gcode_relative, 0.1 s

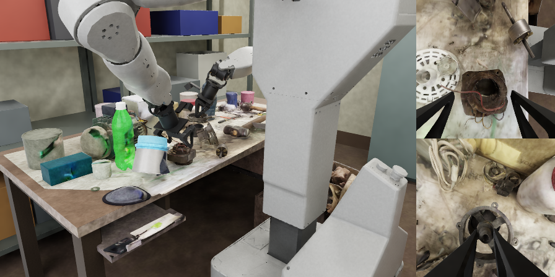R 518 -54 94, 43 21 -88, 47 -88 2, 26. L 336 216 77, 7 -48 -88, -99 -14 0, 89. Camera -489 942 463, 65 -69 -32, -73 -69 0

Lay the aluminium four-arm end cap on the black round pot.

T1 G91 G1 X0.8 Y0.2 Z-2.8 A0.0 B0.0 C0.0 S0.2
T2 G91 G1 X0.5 Y-0.7 Z-3.1 A0.0 B0.0 C0.0 S89.6
